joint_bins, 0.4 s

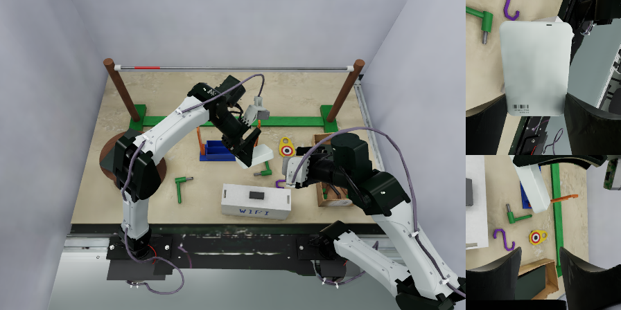R joints 31 42 58 -52 -17 -62, 190 -169 262, 51 66 -55, 78 -8 63, 50. L joints -40 112 109 -71 42 12, 230 -29 201, -28 -64 -71, -75 -32 58, 69. Camera -171 11 957, 48 -1 -88, 0 -100 1

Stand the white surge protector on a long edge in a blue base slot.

179 133 131 131 167 106 144 128 128 128 128 128 127 82
